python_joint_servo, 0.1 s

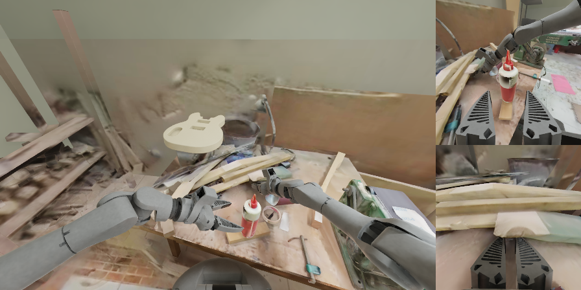R joints -45 -29 -38 -61 36 -21 7, 564 -199 17, 70 27 -66, 36 -93 0, 27. L joints 71 55 30 -129 -29 33 -28, 252 -36 180, 27 -78 -57, -94 -33 0, 99. Base. Camera -111 25 740, 84 0 -55, 0 -100 0
right.servo_j([-0.778, -0.515, -0.667, -1.057, 0.623, -0.370, 0.127])
right.gripper.move(0.027)
left.servo_j([1.241, 0.966, 0.522, -2.251, -0.509, 0.573, -0.487])
left.gripper.move(0.099)
base.move(0.000, 0.000, 0.000)

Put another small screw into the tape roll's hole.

right.servo_j([-0.749, -0.519, -0.691, -0.999, 0.600, -0.332, 0.205])
right.gripper.move(0.028)
left.gripper.move(0.100)
base.move(0.000, 0.000, -0.001)
